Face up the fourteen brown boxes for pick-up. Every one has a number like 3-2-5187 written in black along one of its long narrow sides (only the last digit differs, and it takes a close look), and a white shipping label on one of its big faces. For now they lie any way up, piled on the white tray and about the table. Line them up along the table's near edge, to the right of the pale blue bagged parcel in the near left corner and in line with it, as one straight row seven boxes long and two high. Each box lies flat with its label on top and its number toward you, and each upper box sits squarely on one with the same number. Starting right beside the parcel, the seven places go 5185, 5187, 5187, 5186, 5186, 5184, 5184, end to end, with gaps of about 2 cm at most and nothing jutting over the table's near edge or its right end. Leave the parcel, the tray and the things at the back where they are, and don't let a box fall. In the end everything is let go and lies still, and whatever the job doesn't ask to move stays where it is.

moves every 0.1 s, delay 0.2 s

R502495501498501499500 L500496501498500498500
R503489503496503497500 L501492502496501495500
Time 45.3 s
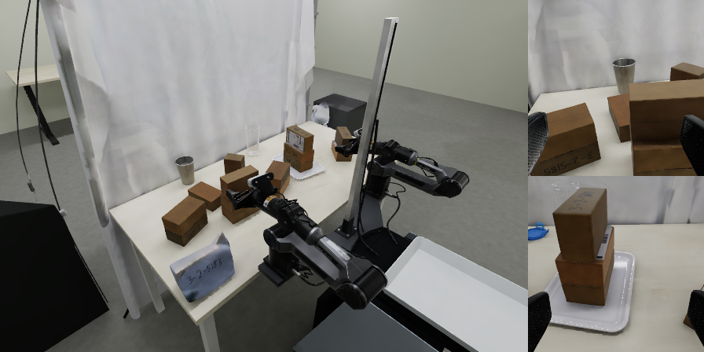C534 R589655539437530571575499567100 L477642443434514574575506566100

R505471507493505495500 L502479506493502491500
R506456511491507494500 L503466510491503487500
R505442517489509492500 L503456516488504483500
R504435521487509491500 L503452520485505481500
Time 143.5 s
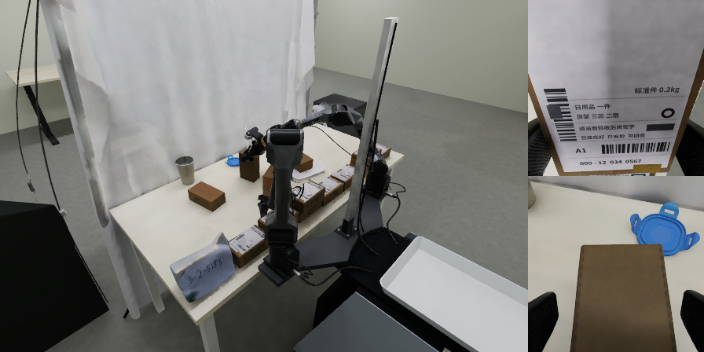C534 R479671541439570537552501585089 L504693441482597482573501432084

R500503502499500499468 L499505502501501501516
R501503501499500499486 L499503501500501501516
R501503500499500499489 L499502500500501501511
R501503500500500499489
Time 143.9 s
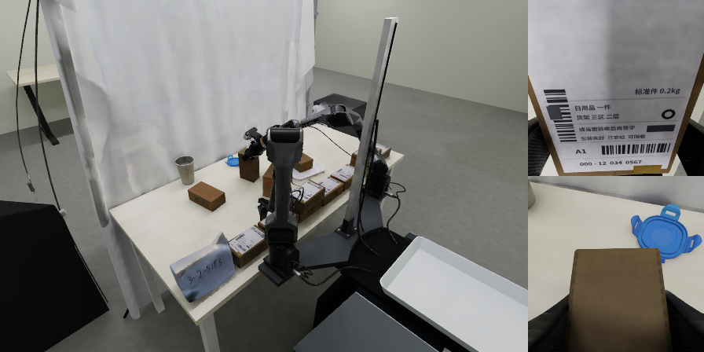C534 R478672542439570537552501585054 L504696442482597482573501432092

R503496501499501500489 L500493501
R504489501499502500490 L502486503501501501500
R505471499500501499490 L505470503500500500500
R507452498501500499490 L509457505501500498500
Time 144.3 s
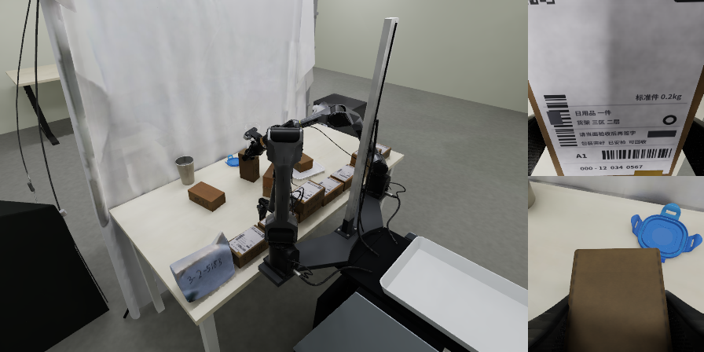C534 R478672542439570536552501585054 L504696442481597483573502431098

R516435490513490496490 L500468484501484492500
R523423482524480493490 L491485462501470487500
R530426475534472489490 L490492467504457483500
R535435473540469486490 L495492481507452481500
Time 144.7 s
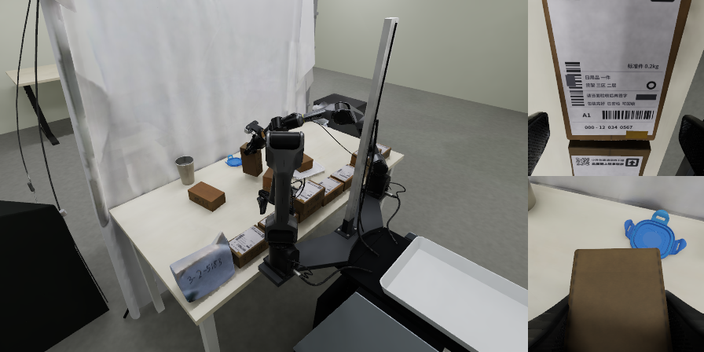C534 R482661541441572538548494587054 L505686440487598483579500439098

R537448475544468485490 L497481508513451481500
R537456477545468484490 L495472524517451482500
R534464475546467485490 L491462537520451482500
R531468473546467485490 L485454546522451482500
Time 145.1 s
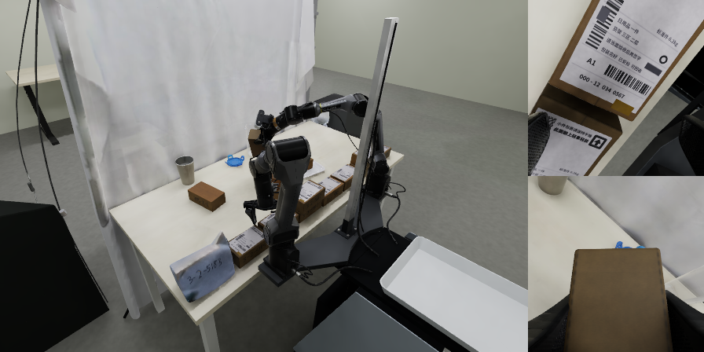C534 R493642534437564543511453587054 L505683436514599493598485489098

R527476469545465486490 L480445550524454481500
R522482465545464486490 L477439550525457481500
R518490460544463486490 L476433548527461480500
R516497456544463486490 L476428547528465480500
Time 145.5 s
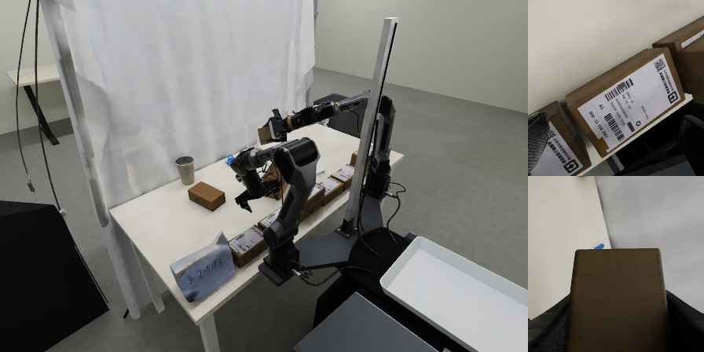C534 R504635526430555546470420552054 L502670452527592528586463536098

R513506453543463486490 L479429550528471475500
R511512450542463486490 L482431553529476471500
R508524446540463485490 L497454554523491473500
R507533443539463484490 L509476552517503478500
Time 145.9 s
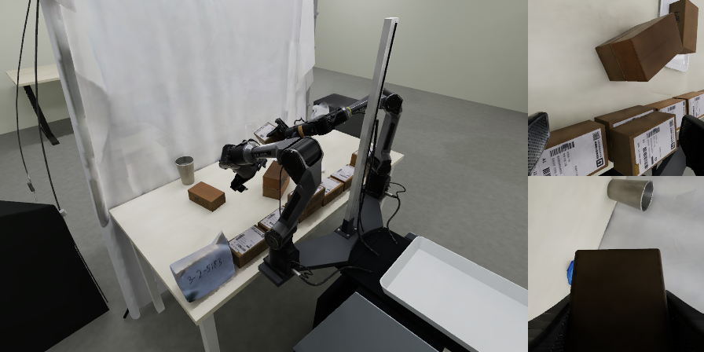C534 R508636513422550538444417493054 L495648472529571564554433550098

R506534447534468486490 L513491538510508487500
R505534453530472488490 L512496524507508493500
R503521471519483493490 L507497511503504498500
R501508484511491497490 L503498503
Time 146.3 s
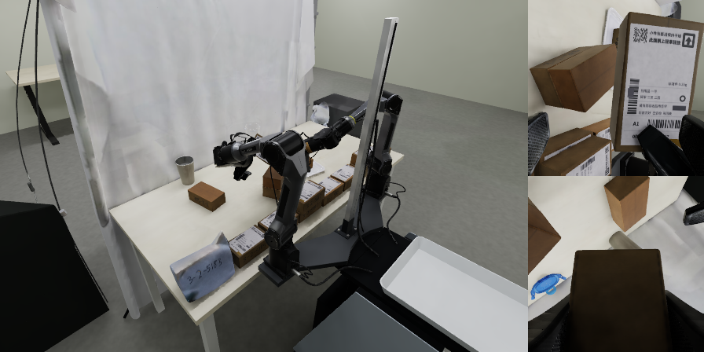C534 R510645495418552524445441441054 L497641487541552575534415540098

R500500495505496500490 L502496501
R499497499503499501490 L501496501
R499497501 L501496501
R499497501 L501496501
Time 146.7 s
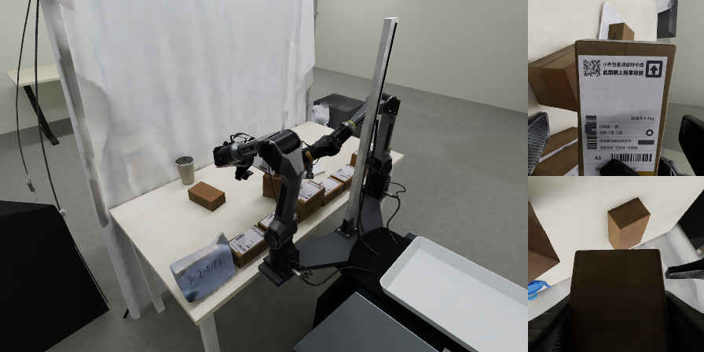C534 R510650489418554520450451429054 L498641488543551574533414539098

R499496502 L501496501
R499496502 L501496501
R499496502 L501496501
R499497502 L501496501
R500497501 L500497501
L500497501
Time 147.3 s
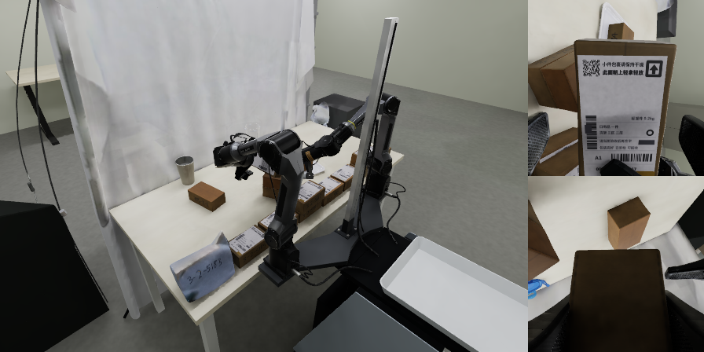C534 R510649489418554520450452428054 L498641489543551575534414539098

L500498500
hold
hold
hold
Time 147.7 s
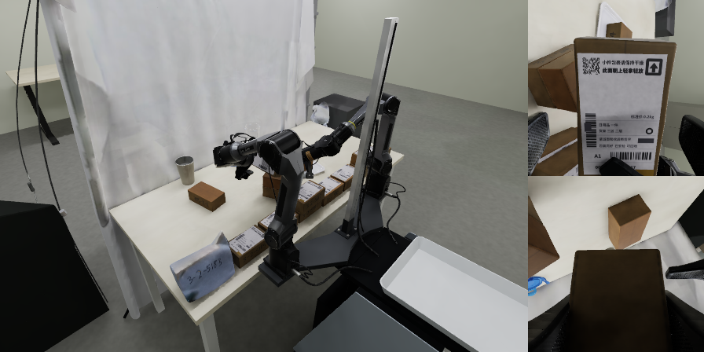C534 R510649490418553521450452428054 L498641489544550575534414538098

L502500506500501499500
L505501511500503498500
L508507521500503498500
L511513527500503498500
L511515527
L510516524
